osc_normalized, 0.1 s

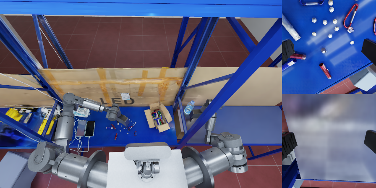R 408 -523 75, -2 1 -100, 2 -100 -1, 96. L 386 165 78, -7 -9 -99, -59 -80 11, 96. Camera -128 36 1299, 57 -4 -82, -4 -100 1

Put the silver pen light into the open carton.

[0.000, 0.000, 0.000, 0.000, 0.000, 0.000, -1.00, 0.071, 0.053, -0.027, 0.041, -0.009, 0.155, -1.00]
